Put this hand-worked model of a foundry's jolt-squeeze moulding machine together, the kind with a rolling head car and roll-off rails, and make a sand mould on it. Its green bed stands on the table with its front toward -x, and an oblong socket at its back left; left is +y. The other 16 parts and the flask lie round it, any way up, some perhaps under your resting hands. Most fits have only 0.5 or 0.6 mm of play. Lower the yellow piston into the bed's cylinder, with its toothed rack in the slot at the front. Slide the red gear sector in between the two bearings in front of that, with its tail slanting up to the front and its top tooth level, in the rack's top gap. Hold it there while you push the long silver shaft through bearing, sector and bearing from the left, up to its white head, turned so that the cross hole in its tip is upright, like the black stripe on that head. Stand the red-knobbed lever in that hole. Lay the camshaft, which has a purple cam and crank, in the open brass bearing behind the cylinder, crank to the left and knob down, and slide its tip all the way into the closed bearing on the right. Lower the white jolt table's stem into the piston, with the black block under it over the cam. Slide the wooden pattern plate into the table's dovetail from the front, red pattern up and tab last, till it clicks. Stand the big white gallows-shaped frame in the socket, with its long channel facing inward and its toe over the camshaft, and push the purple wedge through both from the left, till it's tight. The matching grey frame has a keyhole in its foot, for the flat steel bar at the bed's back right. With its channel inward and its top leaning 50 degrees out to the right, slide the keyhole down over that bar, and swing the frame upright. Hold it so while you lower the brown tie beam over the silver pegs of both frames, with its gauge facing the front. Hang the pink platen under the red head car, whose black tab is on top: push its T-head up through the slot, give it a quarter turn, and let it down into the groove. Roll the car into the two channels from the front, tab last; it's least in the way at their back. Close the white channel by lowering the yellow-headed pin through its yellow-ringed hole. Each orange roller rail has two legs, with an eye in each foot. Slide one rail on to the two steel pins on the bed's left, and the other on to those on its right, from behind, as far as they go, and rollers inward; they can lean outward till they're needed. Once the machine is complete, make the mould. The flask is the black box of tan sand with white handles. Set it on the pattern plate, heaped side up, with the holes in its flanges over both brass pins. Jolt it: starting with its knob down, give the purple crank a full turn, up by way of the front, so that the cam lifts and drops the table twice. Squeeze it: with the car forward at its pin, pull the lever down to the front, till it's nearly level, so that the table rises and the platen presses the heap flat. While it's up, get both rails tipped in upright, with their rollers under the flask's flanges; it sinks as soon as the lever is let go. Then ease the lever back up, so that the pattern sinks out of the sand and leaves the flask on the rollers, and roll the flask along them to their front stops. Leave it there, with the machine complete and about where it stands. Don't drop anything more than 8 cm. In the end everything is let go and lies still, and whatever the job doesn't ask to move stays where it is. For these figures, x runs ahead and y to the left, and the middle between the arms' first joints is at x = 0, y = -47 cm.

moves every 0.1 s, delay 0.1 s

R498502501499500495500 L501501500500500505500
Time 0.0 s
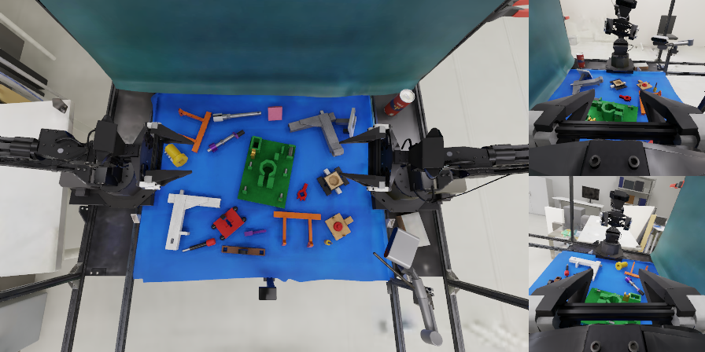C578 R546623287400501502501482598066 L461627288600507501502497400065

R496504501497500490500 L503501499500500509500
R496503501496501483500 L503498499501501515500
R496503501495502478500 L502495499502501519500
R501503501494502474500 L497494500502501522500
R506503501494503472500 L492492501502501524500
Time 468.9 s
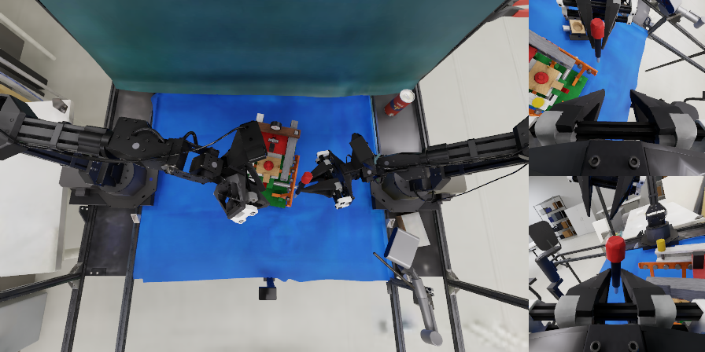C578 R528643273404505474476527593012 L505626264567572482520460411036

R521554514527492490490 L515551501541523515500
R498547514520493491490 L514548503541523515500
R489539510511495493490 L515544505541522515500
R488531507505497496490 L515539506542522515500
R492524504 L513530506537518513500
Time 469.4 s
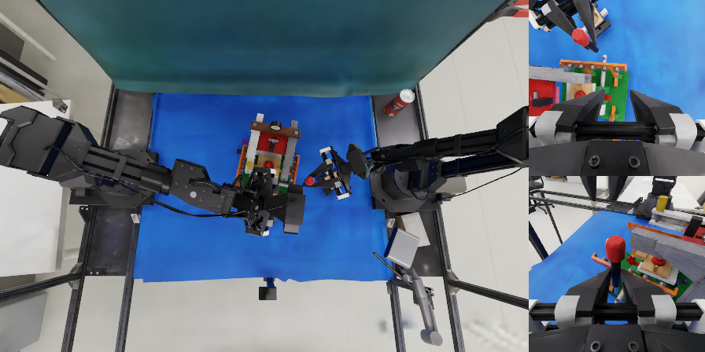C578 R533665279409528469466496594012 L513650265545588518481529406036

R495518502 L511523505531515511500
R497512503 L509514505523511508500
R499509502 L506508504518507506500
R499505502 L503503504510503502500
R499503502 L501499503505501500500
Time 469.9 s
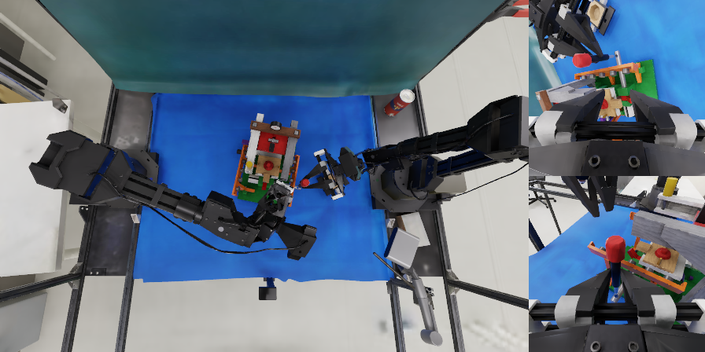C578 R532670279410528468465496594012 L516658266539584539462553424036

R499502503 L500497502
R500503502 L500497501
R499502502 L499498501
R499501502 L500498501
L499498501
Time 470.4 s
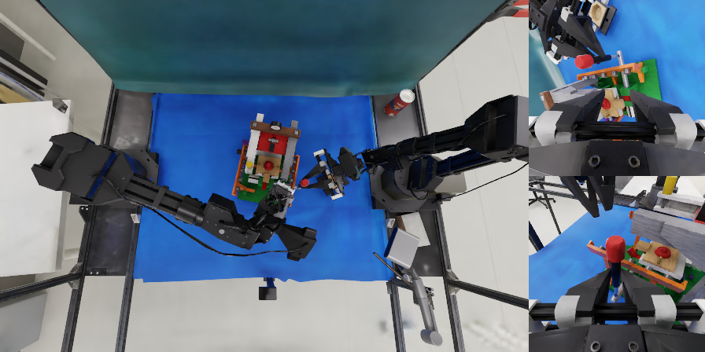C578 R532670279409528468466496594012 L517658266539582541461555426036

L499498501
hold
hold
hold
R500501499
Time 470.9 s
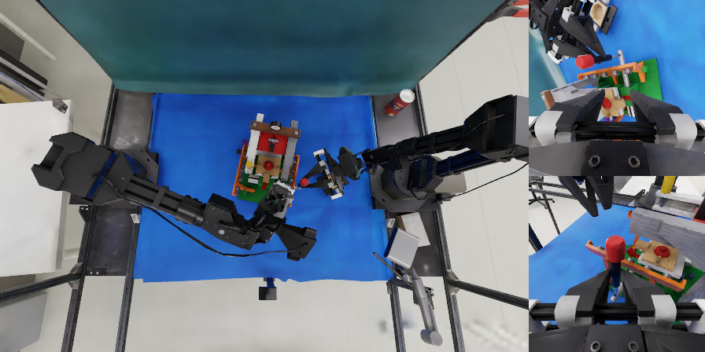C578 R532670279409528469467497594012 L516658266539582541461556426036

R500504498
R500504498
R501506498
R501503497
R501502497
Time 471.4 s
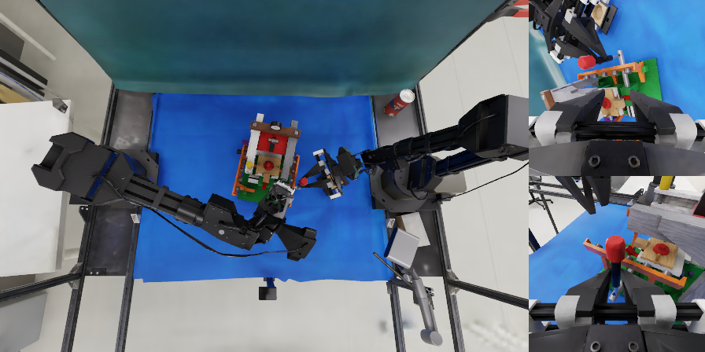C578 R531672280409528470468497595012 L516658266539582541461556426036

R501501497
R501501497
R501500497
R501500497
R501500497
R501501497
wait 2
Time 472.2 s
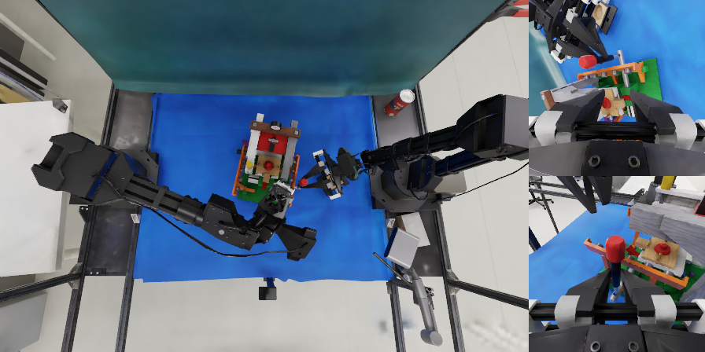C578 R531672279409528469467497594012 L516658266539582541461556426036

hold
hold
hold
R501500499
R502501499
R502502499
R502501499
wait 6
R500501500
hold
R500502500
R500502501
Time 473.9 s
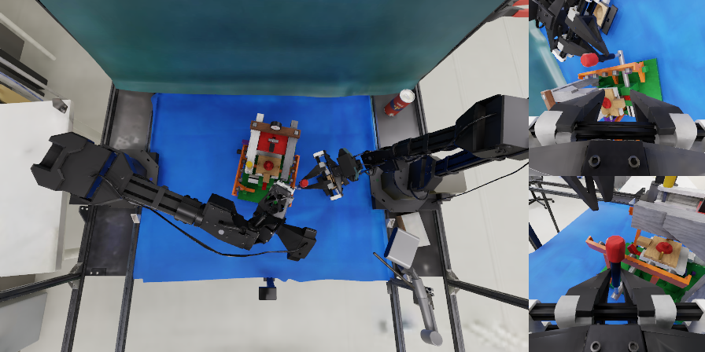C578 R532673279409528469467497594012 L516658266539582541461556426036

R499502500
R500502500
R500502500
R500502500
R500503501
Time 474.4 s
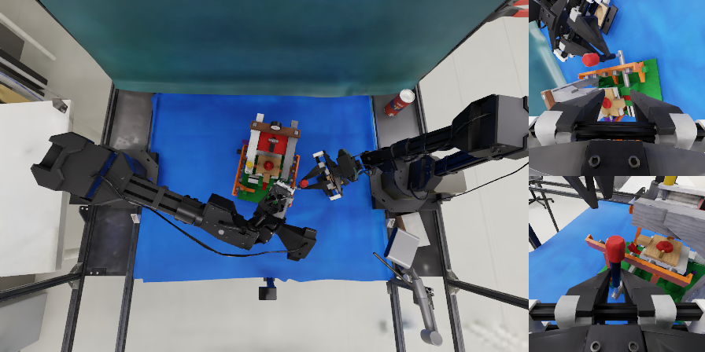C578 R532674279409528469467497594012 L516658266539582541461556426036

R500503500
R500504500
R500504500
R501503500
R501502500
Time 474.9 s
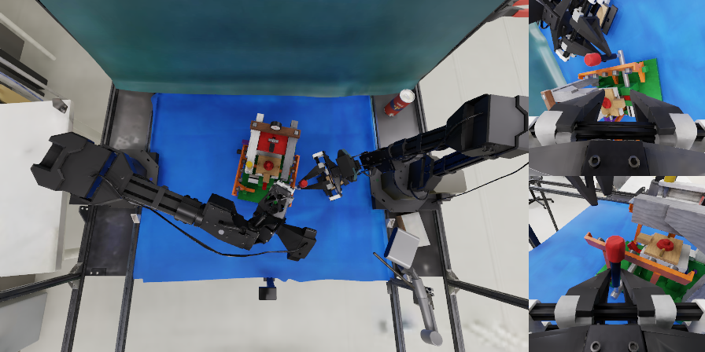C578 R532675279409528469467497594012 L516658266539582541461556426036

hold
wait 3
R500503501
R500505501
R500507500
R500507501
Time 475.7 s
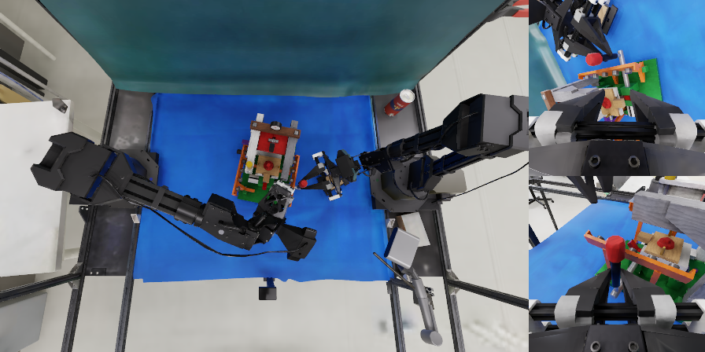C578 R532676279409528469467497594012 L516658266539582541461556426036

R500508500
R500508500
R500507501
R500506500
R500504500
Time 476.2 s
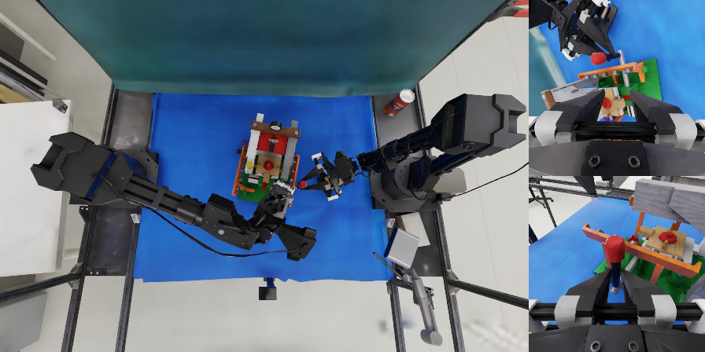C578 R532679279409528469467497594012 L516658266539582541461556426036

R500503501
R500502500
hold
hold
hold
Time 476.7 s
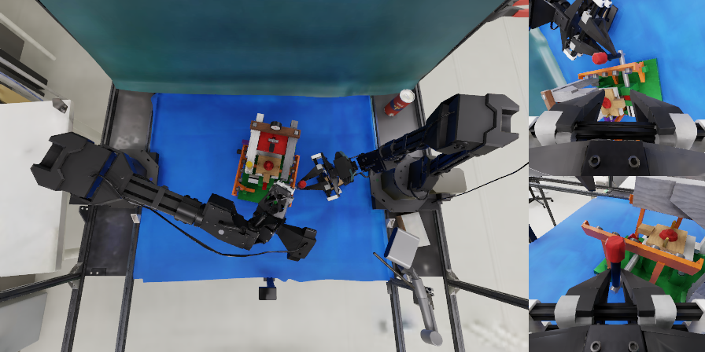C578 R532680279409528469467497594012 L516658266539582541461556426036

R500500500500500500515
R500499501500500500515
R500499501500500500511
R500499502
R499498502
R499498502
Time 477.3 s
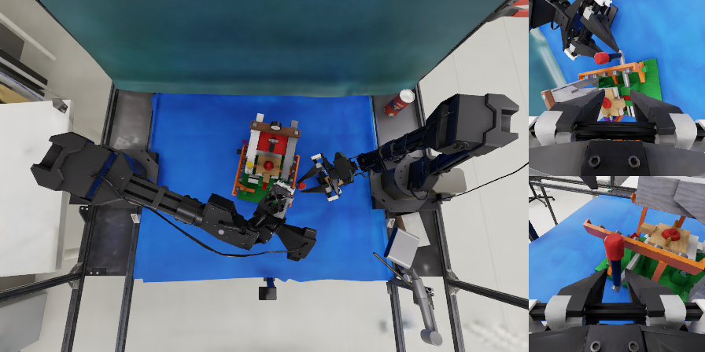C578 R532680279409528469466497594025 L516658266539582541461556426036

R499498502
R499498502
R499497502
R499498501
R499498501
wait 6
R509498504500501500509
R518495508500501499509
R523498519501505496506
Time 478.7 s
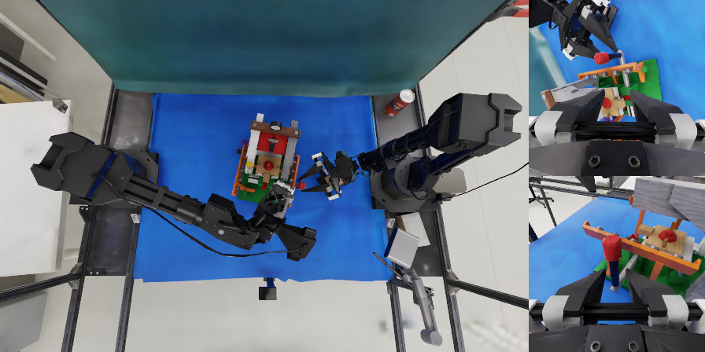C578 R534678280409527469467496594033 L516658266539582541461556426036

R523502528502508493500
R511513546502518486500
R499522561501527480500
R496524570498534476500
R496520575495538476500
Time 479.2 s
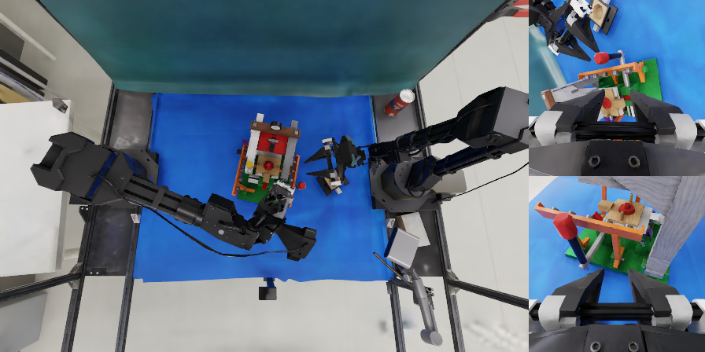C578 R538683298411545493491498600034 L516658266539582541461556426036

R504517568490540476500
R510514560487540477500
R516513541483537476500
R519512527480535476500
R521509506478531475500
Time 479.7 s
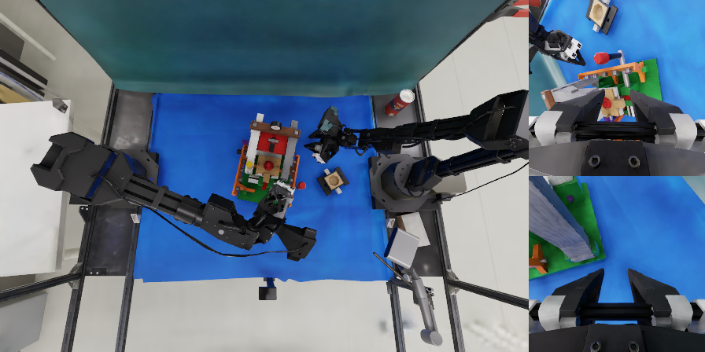C578 R544692324446580526554509583034 L516658266539582541461556426036

R521508491476527475500
R520504472474521475500
R519501461473517474500
R517495454474512475500
R516491450474510475500
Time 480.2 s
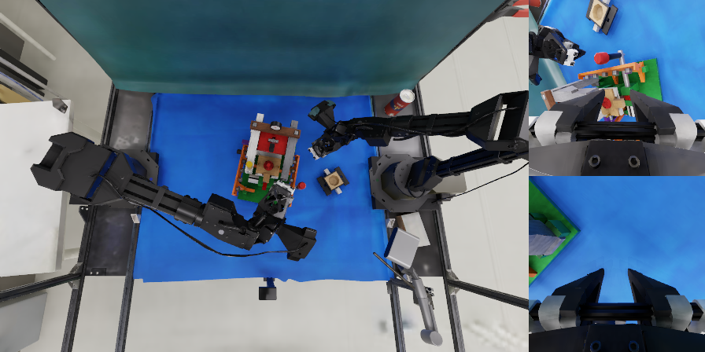C578 R554694316484599507581509558034 L516658266539582541461556426036

R512488457479506480500
R509487464483504484500
R505489475488502489500
R502492481491501492500
R500495489495500495500
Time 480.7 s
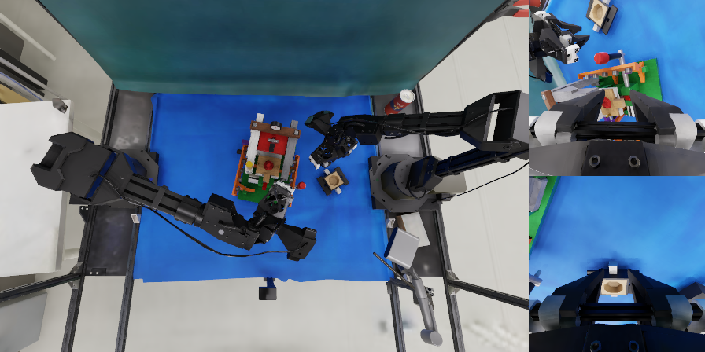C578 R560689301509598480588502548034 L516658266539582541461556426036

R499498494498499497500
R498499496
R498500497
R497500498
R497500499
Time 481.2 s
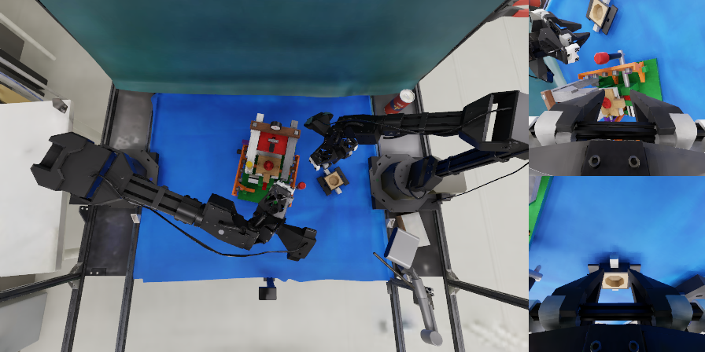C578 R560688300511597478588501548034 L516658266539582541461556426036

R498500498
hold
hold
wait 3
R501508498
R502515496
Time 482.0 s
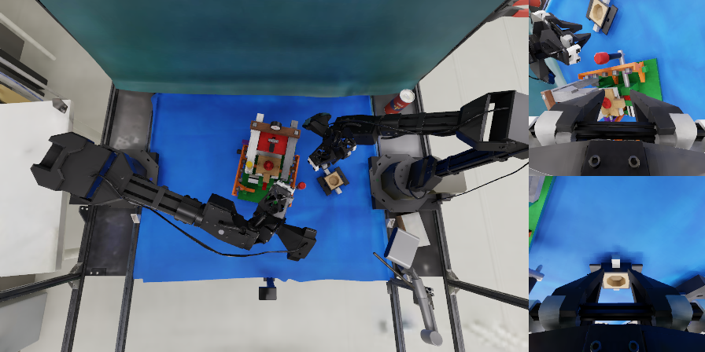C578 R559689299512597478587500548034 L516658266539582541461556426036

R504515496
R505515495
R505513495
R506512495
R506511496
